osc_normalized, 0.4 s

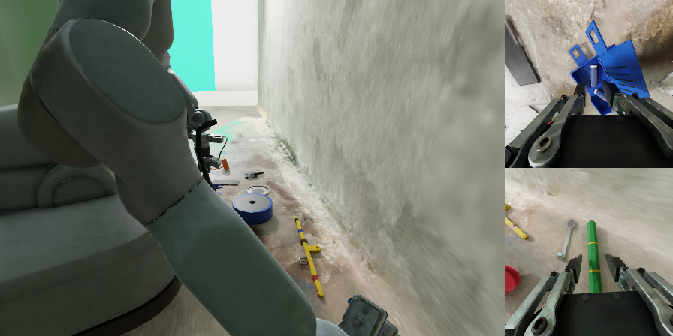R 268 -587 36, 70 11 -71, 15 -99 -1, 45. L 277 267 55, 0 0 -100, -67 -74 0, 29. Camera -104 -749 558, 49 79 -36, 85 -52 0

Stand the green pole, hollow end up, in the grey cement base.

[0.040, 0.005, -0.069, 0.000, 0.000, 0.000, 0.12, 0.000, 0.000, 0.000, 0.000, 0.000, 0.000, 0.45]
